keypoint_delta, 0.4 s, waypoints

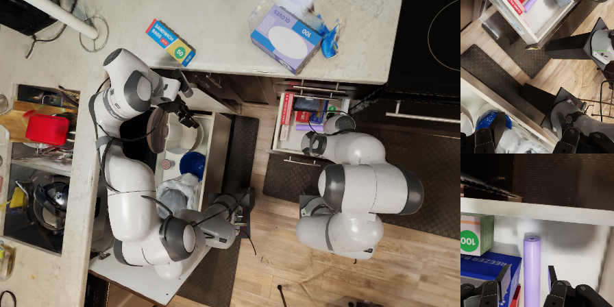R 185 1279 113, -3 100 6, -7 6 -100, 50. L -351 840 116, 30 88 -38, 51 -48 -71, 64. Camera 1775, -24 97 -1, 97 24 0

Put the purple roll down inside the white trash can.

R504591505490498509488501500 L500500500502498496498502503
